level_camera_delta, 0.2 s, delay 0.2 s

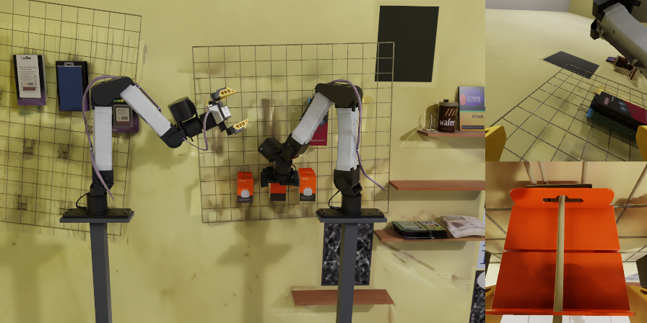R 140 443 1645, -2 65 76, 100 -2 4, 82. L -10 137 1482, 90 -40 14, 43 88 -21, 93. Camera 667, 0 21 98, 100 -1 0

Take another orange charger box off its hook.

R498494506500499500500 L500500500500500500501
